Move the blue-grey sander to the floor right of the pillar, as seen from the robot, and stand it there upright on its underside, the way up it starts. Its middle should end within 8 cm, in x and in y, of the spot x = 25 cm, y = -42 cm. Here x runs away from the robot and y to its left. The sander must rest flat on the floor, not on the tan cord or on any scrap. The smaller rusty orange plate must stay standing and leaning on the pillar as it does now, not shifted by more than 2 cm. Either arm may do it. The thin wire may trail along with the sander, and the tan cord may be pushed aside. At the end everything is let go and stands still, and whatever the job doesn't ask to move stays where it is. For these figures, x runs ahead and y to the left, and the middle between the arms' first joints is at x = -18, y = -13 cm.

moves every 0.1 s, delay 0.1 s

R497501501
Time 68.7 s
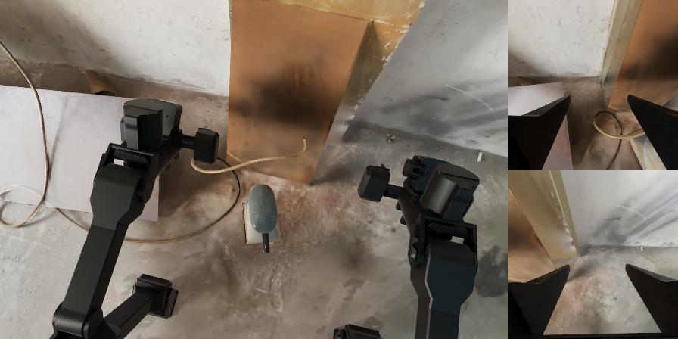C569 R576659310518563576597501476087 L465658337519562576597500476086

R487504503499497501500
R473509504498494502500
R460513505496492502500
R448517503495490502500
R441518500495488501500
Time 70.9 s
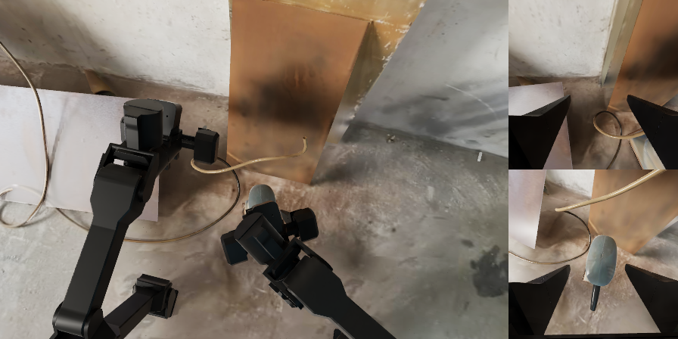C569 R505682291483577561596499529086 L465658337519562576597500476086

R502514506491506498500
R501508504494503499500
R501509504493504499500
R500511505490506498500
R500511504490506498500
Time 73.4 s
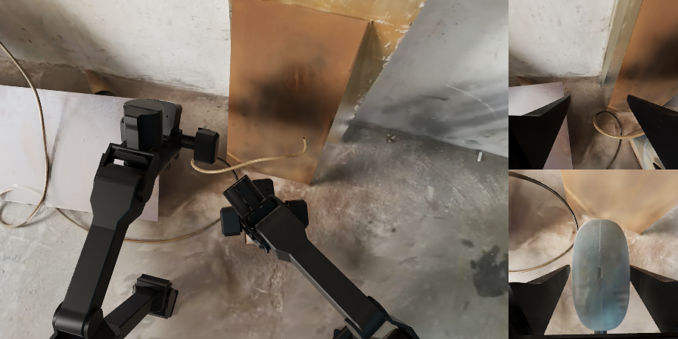C569 R506699299497592538599499510086 L465658337519562576597500476086

R500503500
hold
hold
hold
R499500500499500500460
R500500500499500499460
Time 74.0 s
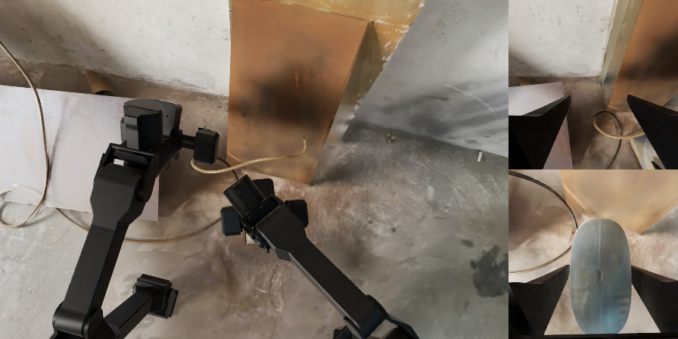C569 R506700299497593538599499510072 L465658337519562576597500476086

R500500500500500500460
R500500500500500500460
R500500500500500500460
R500499500500500500460
R502495498
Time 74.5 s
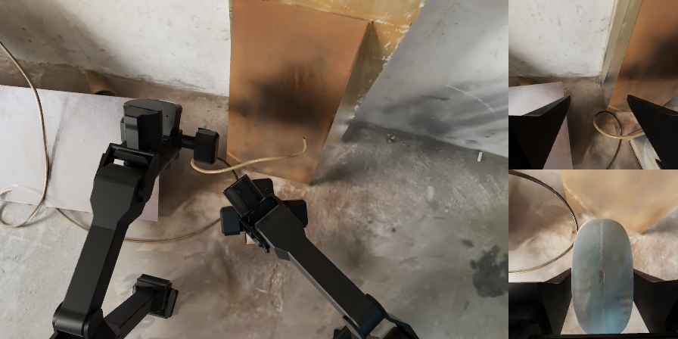C569 R506700299497593538599499510058 L465658337519562576597500476086

R504489497
R505485497
R507486496
R509488495
R511490494
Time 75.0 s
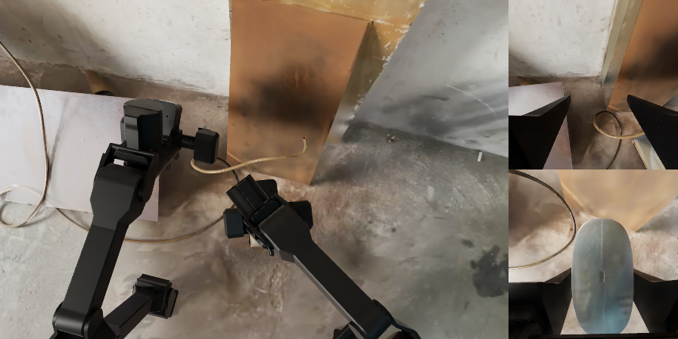C569 R509697296498593536599498510058 L465658337519562576597500476086

R510490493
R508491495
R508492494
R509492494
R509491495
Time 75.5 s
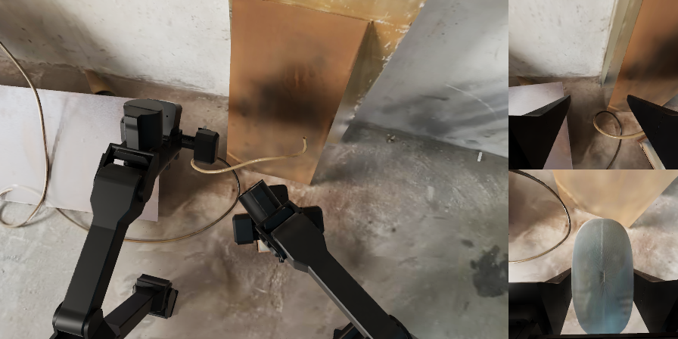C569 R514694293498593536599498510058 L465658337519562576597500476086

R509491495
R507492495
R506493497
R506490497
R506487496
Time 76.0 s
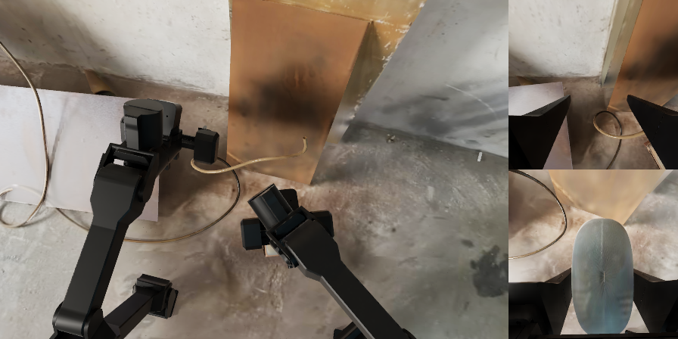C569 R518692290498593536599498510058 L465658337519562576597500476086

R507485496
R507484496
R507484496
R506486496
R503491499
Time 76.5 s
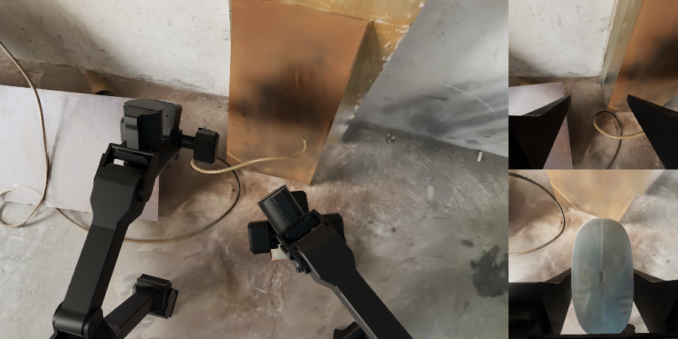C569 R522686287498593536599498510058 L465658337519562576597500476086

R500495501
R499496501
R499496501
R499496501
R499496502
R499497501
R500499501
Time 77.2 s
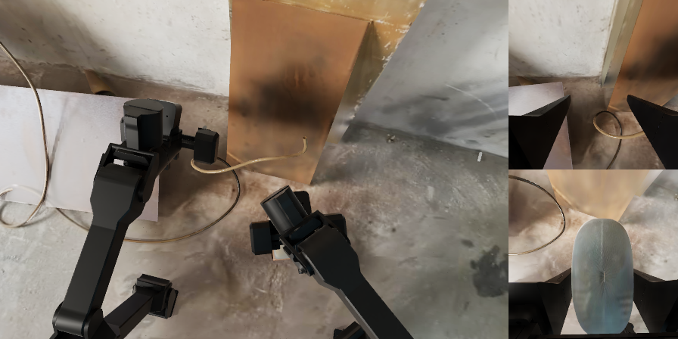C569 R522685287498593536599499510058 L465658337519562576597500476086

hold
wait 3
R502500502
R506500506499500499490
R513501514
R520501521498500499490
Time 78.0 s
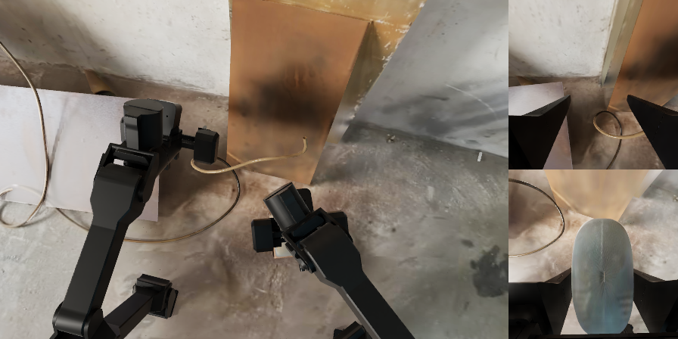C569 R523685289498593536599499510058 L465658337519562576597500476086

R527502527497500499490
R534501530497500500490
R543503532
R550503532498500500490
R556504530
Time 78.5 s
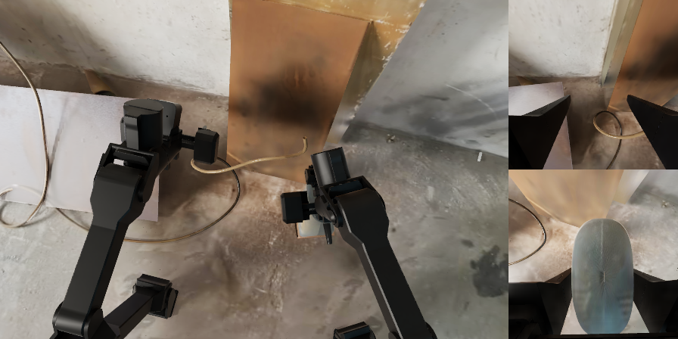C569 R543686305498595532600499510058 L465658337519562576597500476086

R561503527499499501490
R566503522
R567503517501499502490
R566503511503500501490
R562504505503500501490
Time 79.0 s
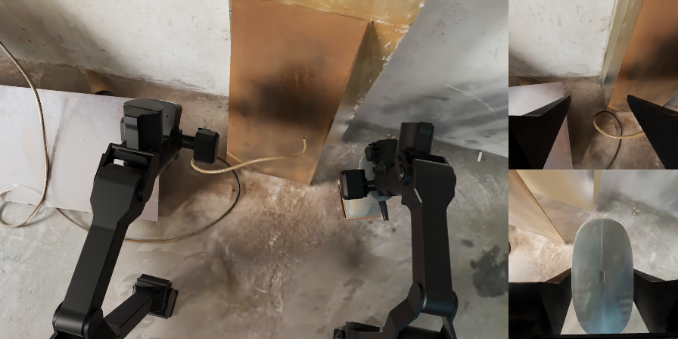C569 R573688314496595531600501510058 L465658337519562576597500476086

R556503501503500500490
R546502498
R534502497502499500490
R519501498
R506500499
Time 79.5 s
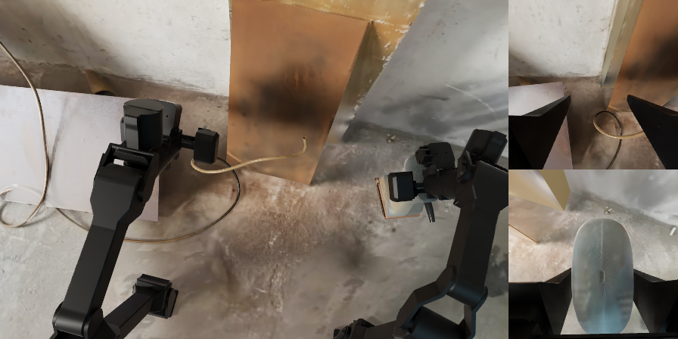C569 R596689314496594535600501510058 L465658337519562576597500476086

hold
hold
hold
hold
hold
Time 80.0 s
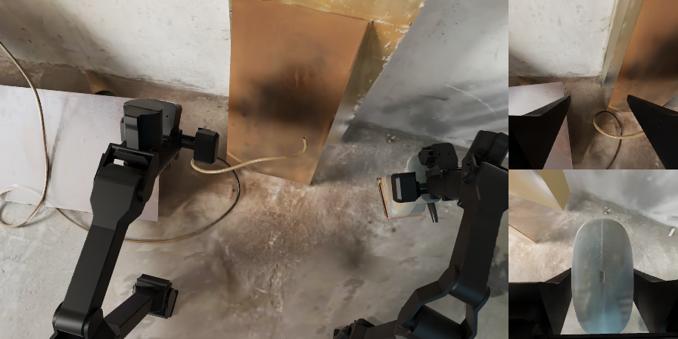C569 R597689314495593535599501510058 L465658337519562576597500476086

hold
R502504503
R503509506
R503510508
R503508507
R502507505
R502507504
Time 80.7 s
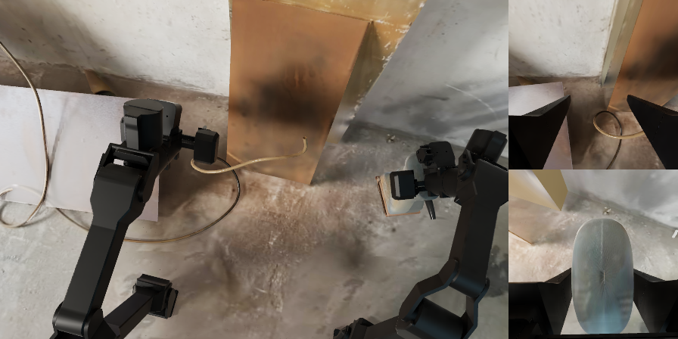C569 R598693316495594535599501511058 L465658337519562576597500476086

R501508504
R502507503
R502507502
R502505503
R501504502
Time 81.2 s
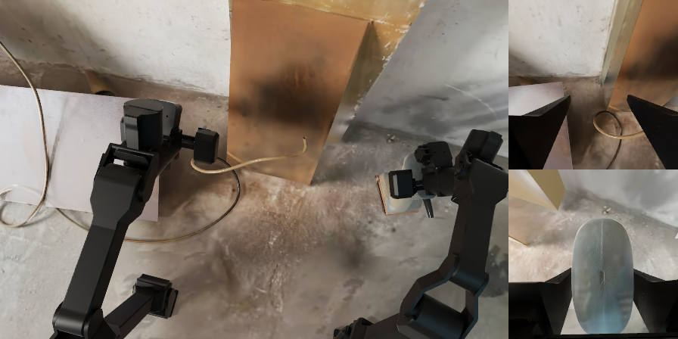C569 R599696318495593535599501511058 L465658337519562576597500476086

R501503502
R500504501
R500504501
R501505501
R501504501
